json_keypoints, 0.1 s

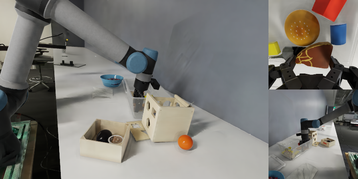R 580 37 22, -11 13 -99, -32 -94 -9, 73. Camera 208 -633 367, 45 84 -31, 89 -44 8
{"arm": {"points": [593.3, 20.8, 140.3, 594.9, 80.5, 26.3, 565.2, -7.3, 17.9]}}

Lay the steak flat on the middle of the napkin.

{"arm": {"points": [593.4, 21.9, 143.5, 589.1, 62.8, 27.6, 572.2, 12.8, 22.7]}}
